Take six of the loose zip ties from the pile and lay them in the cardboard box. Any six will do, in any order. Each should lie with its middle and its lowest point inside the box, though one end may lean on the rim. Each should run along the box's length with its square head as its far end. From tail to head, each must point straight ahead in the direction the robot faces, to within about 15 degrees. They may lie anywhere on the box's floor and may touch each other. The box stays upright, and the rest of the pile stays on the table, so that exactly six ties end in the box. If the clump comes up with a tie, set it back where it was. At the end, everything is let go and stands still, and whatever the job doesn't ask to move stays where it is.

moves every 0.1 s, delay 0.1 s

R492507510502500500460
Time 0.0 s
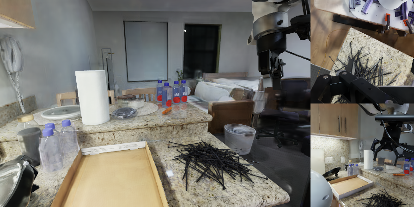C514 R592521366499596471421482441088e607451268

R484515521503500500460
R482516522503500500460
R477521526503501500460
R473523530503502500460
R470525533504502501463
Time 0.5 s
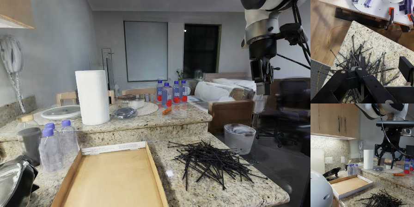C514 R587526373500597475422484440046e605450273

R475521527503502501472
R475521528503502500482
R474521530503503501492
R471521534504503501500
R475517529503502501500
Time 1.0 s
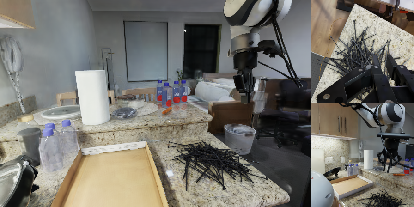C514 R579535383500598478422486439018e601448282

R474517531503502500500
R473517534503502500500
R470519537503502501500
R475516531503502501500
R474518533503502500500
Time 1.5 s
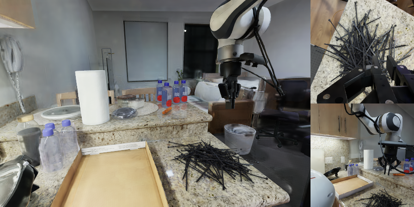C514 R571543393500598482422489439018e596447291

R473518535503503500500
R470520538503503501500
R474516532503502501500
R474518533503502501500
R473519534503502500500
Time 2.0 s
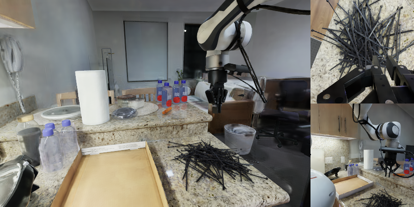C514 R563550403500599485421491439018e591448302

R471521537504503501500
R475518532503503500500
R475522531503502501500
R475525532503502501500
R474529534504502501500
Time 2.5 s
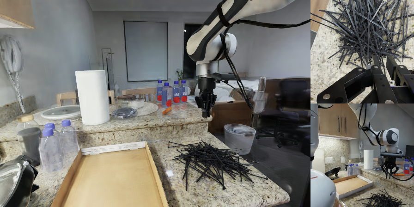C514 R556558413500599489421493439018e585451311

R478524528503502501500
R479528526503502500500
R480532525503503501500
R480537526504503501500
R483531521503502501500
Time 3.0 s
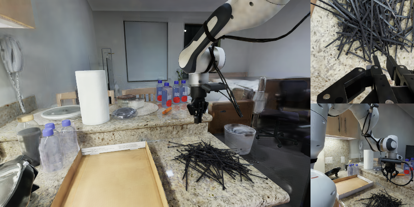C514 R550570421500600492420496440018e579454320

R485533518503502501500
R487531516503502501500
R488530515503502501500
R489527513503502501500
R490522511503502501500
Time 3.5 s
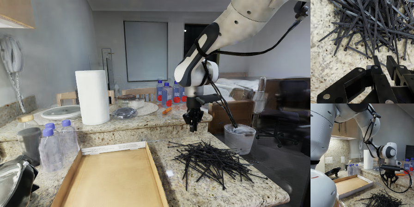C514 R547582425501600495420498439018e575458327

R491517510503502501500
R492513508503503501500
R492510507503503501500
R493509506503502502500
R493509505502502502500
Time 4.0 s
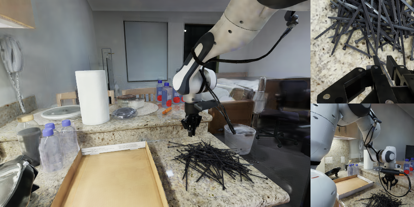C514 R545588427501600497420500440018e573461330

R494510504502502501500
R494510504502502501500
R495508503502502501500
R495505503
R496502502
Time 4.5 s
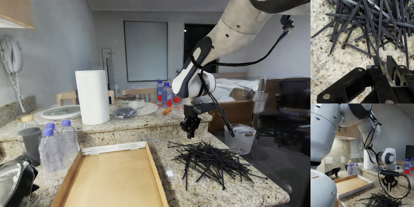C514 R545591428501600498420500440018e572462332

R496500502
R496499502
R496499502
R496500501
R497500500
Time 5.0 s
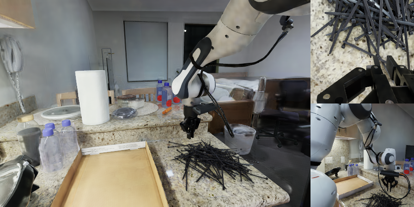C514 R544591429501600499419500441018e572462332

hold
hold
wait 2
R502508500
R504515501
R504514501
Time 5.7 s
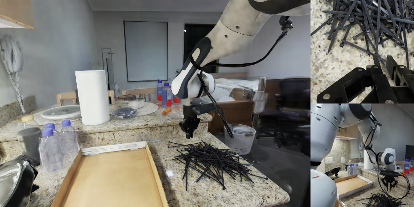C514 R544592429500600500419500442018e571462332

R504516501500501500500
R503515501
R503514501
R503512501
R502511501
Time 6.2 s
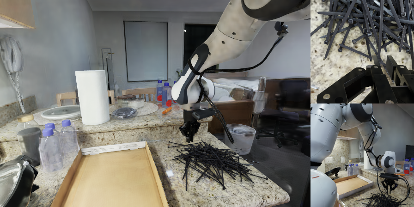C514 R544598429500600500418500443018e570464334

R502510501500501500500
R502507501
R502507501
R501507500
R501505500
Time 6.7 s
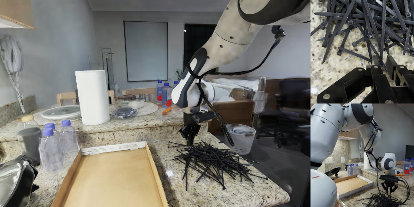C514 R544601429501600500418500443018e569466336

R501503500
hold
hold
hold
R501500500500500501481
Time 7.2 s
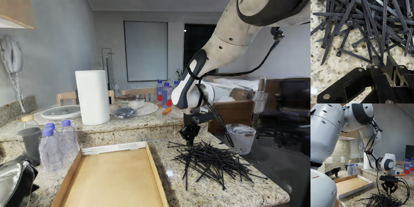C514 R545601429501600500417500444018e569466336

R501500500500500501481
R501500500500500500484
R500500500500499500493
R500500500500499500493
R500500500500499500493
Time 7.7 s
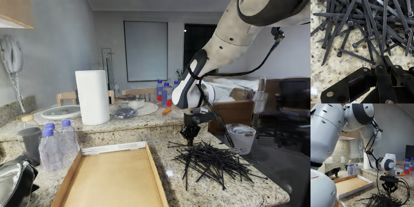C514 R545602429500600500417500444007e569466336

hold
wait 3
R501494500
R501488500
R500475500
R501462500
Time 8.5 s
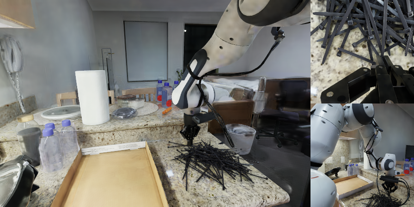C514 R544601430500600500417500444006e570465335

R502450498
R503443496
R505444496
R506449496498500498493
R506466497498501497493
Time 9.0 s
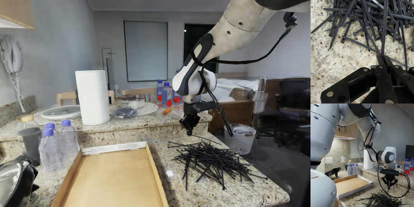C514 R543584430497600501418498443006e573460330

R506480497498501497493
R506491498498501496493
R506496498498501496493
R505497499498501496493
R505496499499501497493
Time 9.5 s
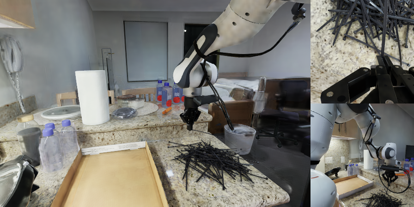C514 R544580429498600500418498442006e575458327

R503496501499501497493
R502497501
R500498501
hold
hold
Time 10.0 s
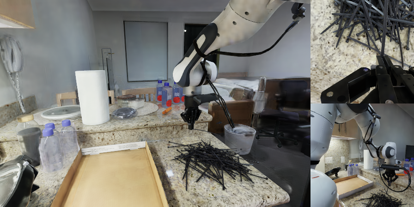C514 R545579429500600500418500443006e574458327

hold
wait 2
R486501494501502501493
R472501488501504501493
R470501487501504501493
R464501484502504501493
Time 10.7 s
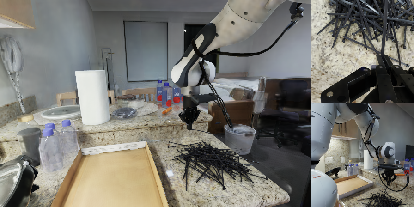C514 R540579427500600499416500446006e573458326

R461500482502504502493
R458500481503504502493
R466500484503503502493
R465500483503503502493
R464500483503504502493
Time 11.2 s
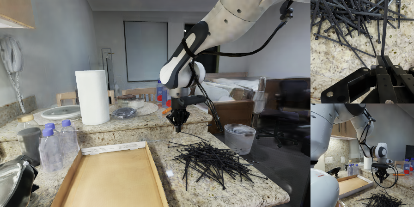C514 R525579421500600500414500449006e570458324

R460500481503504502493
R466499484503503502493
R464499484503503502493
R463499484503504502493
R459499483503504502493
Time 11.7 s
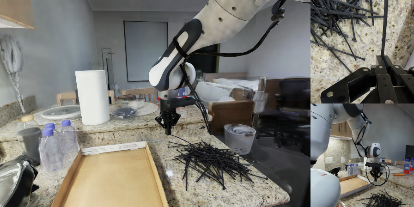C514 R512579415500600501411501453006e567458322

R464499487503503502493
R462500487503503503493
R460501487503504503493
R456502486503504502493
R463502489503503502493
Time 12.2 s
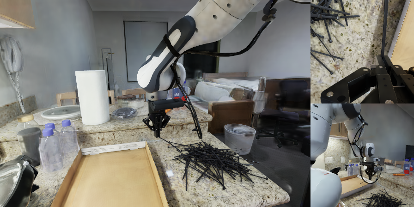C514 R498578408499600503409501458006e564459321

R461502489503503502493
R459502488503504502493
R455502487503504502493
R461502489502503502493
R460502488502503502493
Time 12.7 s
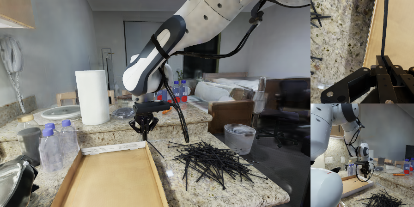C514 R484578402499600506408501462006e559461320

R459502488502504502493
R456502486502504502493
R462502487501503502493
R461502486501503501493
R460502486501504501493
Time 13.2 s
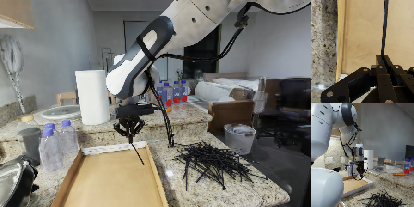C514 R470579396497600508406500466006e553464319

R457501484501504501493
R463501486500503501493
R462505485500504500493
R461508486500504500493
R457511484501504500493
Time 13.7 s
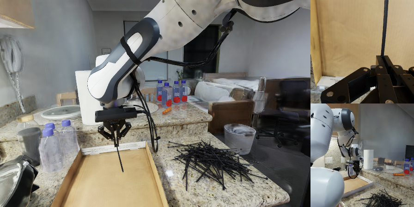C514 R456579391497599510405500470006e547468319

R464511487501503500493
R468521489501504500493
R473529491500504501493
R475534493500504501493
R479530496500503501493
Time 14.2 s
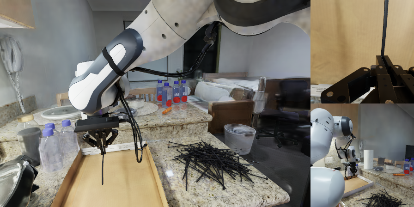C514 R446586385499599511403501475006e540474319

R483528499501503502493
R487525501502503502493
R490522502502503503493
R492519502502503503493
R493516502501502503493
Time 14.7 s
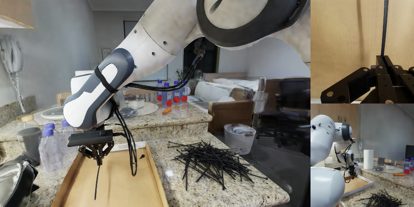C514 R442596384499599512402502479006e535479320

R494511503
R495510503
R495509503
R495510502
R495511502
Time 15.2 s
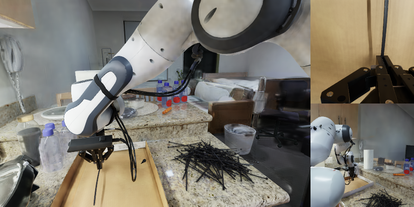C514 R442600384499599512402502479006e534481321

R495509502
R495506502
R495504502
R495502502
R497501501
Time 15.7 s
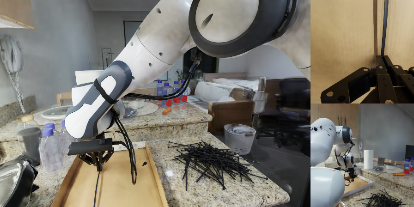C514 R441602385498599513402501479006e533482321

R498501501
hold
hold
R501500499500501500514
R501500499500501500507
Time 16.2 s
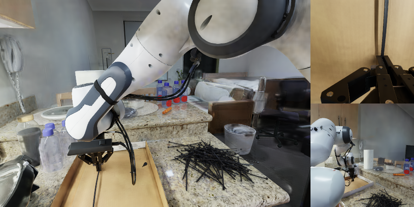C514 R441602385497599513402500479006e533483321

R501500499500501500506
hold
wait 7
R501486499
R501472499
R511452503499496500500
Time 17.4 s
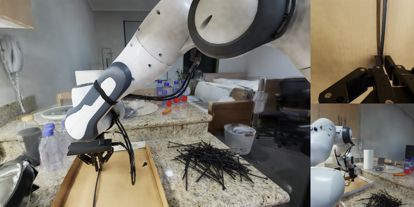C514 R440601385497599514402500480013e534481321

R521436505498492499500
R537444508497489498500
R549458510496489497500
R557474510496489497500
R546487504496491498500
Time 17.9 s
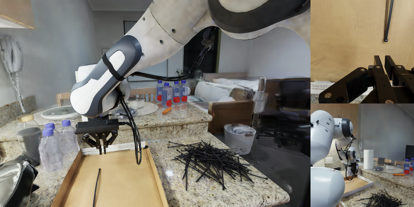C514 R449584391496599514404500473013e541473320

R545494503496491498500
R544496503496490499500
R546497506497489500500
R538496505497491501500
R539495506498491501500
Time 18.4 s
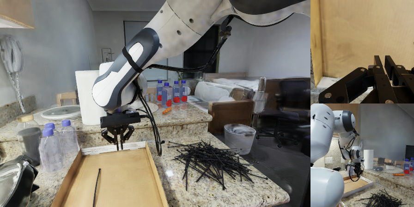C514 R464584396498599510406501465013e549467321

R540494506498490501500
R544494507498489501500
R536494504498491501500
R538494505498491501500
R539494506498490501500
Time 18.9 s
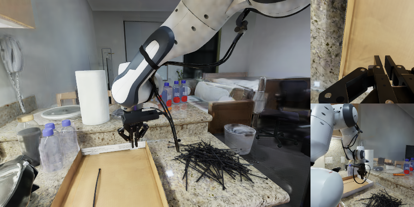C514 R478585401498600508409501458013e555464321

R543494508498489500500
R535494507498491501500
R536494508498491501500
R538494508499490501500
R542495510499489501500
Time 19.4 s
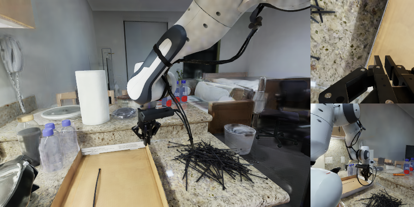C514 R492585405498600506413501450013e561461322

R535494508499491501500
R536494508499491501500
R538494509499490501500
R542495511499489500500
R534494509499491501500
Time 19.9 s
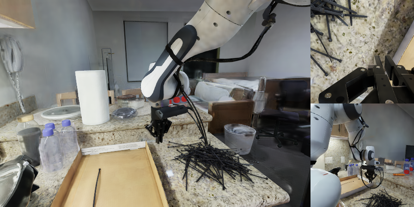C514 R507586410498600504418501443013e565459323

R535494509499491501500
R536494510499490501500
R541495511499489500500
R533494509499491500500
R535495509499491501500
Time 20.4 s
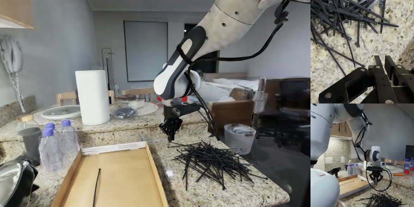C514 R521586415499600503423501436013e569458324

R536495509499490501500
R541495511499489500500
R533494509499491500500
R532496509499491500500
R529498507499490501500
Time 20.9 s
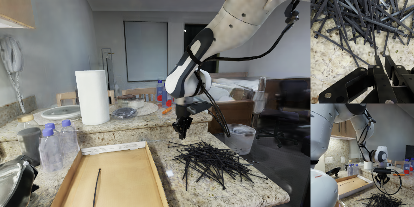C514 R535586420500600502428501430013e572458325

R528500506499490501500
R526501506499491501500
R521500506499493500500
R515501505499493500500
R511502504500492500500
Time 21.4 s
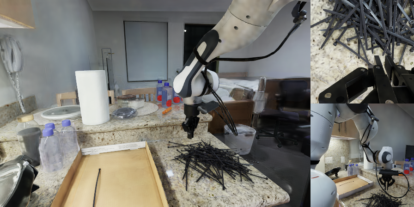C514 R544587423500600501433500426013e575458326

R509504504499492500500
R508505504499493500500
R508505505500493500500
R508505506500493500500
R507504506500493500500
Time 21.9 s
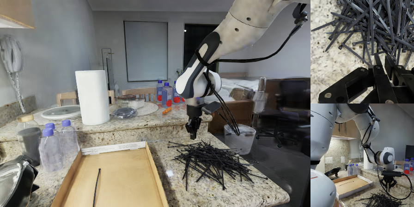C514 R547589423501600500437500422013e575458327

R505502506500495501500
R503501506500496501500
R501499505501496501500
R500499505501496501500
R499499505501497501500
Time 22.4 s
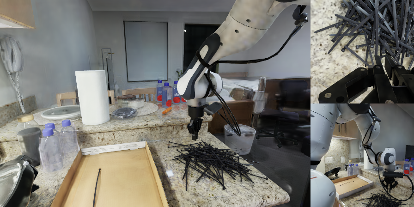C514 R549590423501600499439500421013e575459328

R499499504500497501500
R499499503
R499499503
R498499503
R497499502
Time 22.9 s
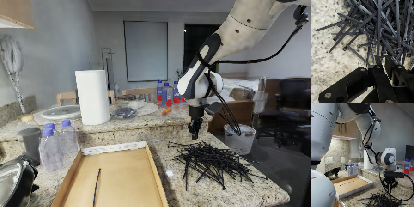C514 R549590424500600500441500419013e575459328

R497500502
hold
hold
hold
hold
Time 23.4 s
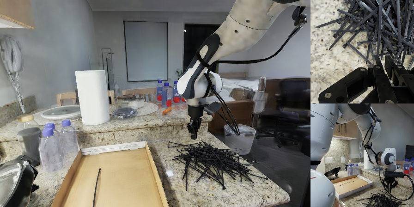C514 R548590425500600500441500419013e575459329

hold
R501499498
R501499498
R501499498
R501499498
R501499498
R501499498
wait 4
R500506500
R500512501500501500500
R500513501
R500517501
R500518503501502500500
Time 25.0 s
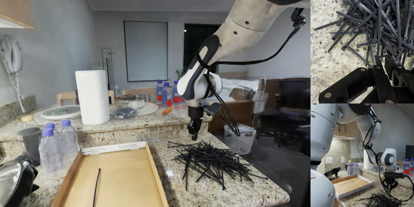C514 R549592424500600498441498419013e575460330

R499518504
R499517505502502500500
R498516505503502500500
R498515505503502500500
R498515505503502500500
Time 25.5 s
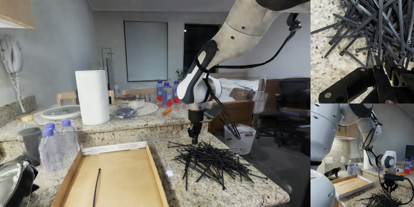C514 R549596424500600498440498420013e574461332

R498514504
R497512504
R497509504
R497507503
R497505504
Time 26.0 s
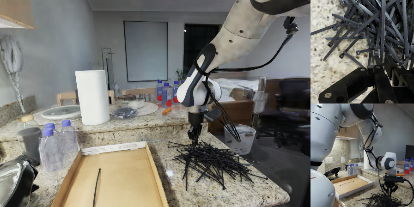C514 R549599424501600498440499420013e573462333

R497505504
R498505502
R499504500
R500502499
hold
